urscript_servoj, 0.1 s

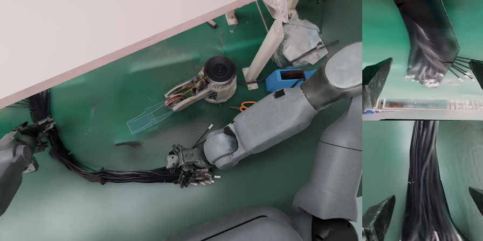R joints -126 -60 74 131 98 -20 13, 271 46 75, 7 50 -86, 99 -15 0, 86. L joints 118 43 -40 -87 53 -3 1, 619 449 57, 64 -3 -77, 5 100 0, 88. Camera 167 44 1063, 25 -9 -96, -34 -94 0
servoj([-2.1940, -1.0445, 1.2901, 2.2950, 1.7061, -0.3447, 0.2215]) # right
rq_move(5) # right
servoj([2.0577, 0.7458, -0.6919, -1.5195, 0.9213, -0.0499, 0.0126]) # left
rq_move(1) # left

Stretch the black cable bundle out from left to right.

servoj([-2.2061, -1.0674, 1.3048, 2.2903, 1.7151, -0.3443, 0.2347]) # right
rq_move(2) # right
servoj([2.0580, 0.7465, -0.6924, -1.5189, 0.9213, -0.0507, 0.0130]) # left
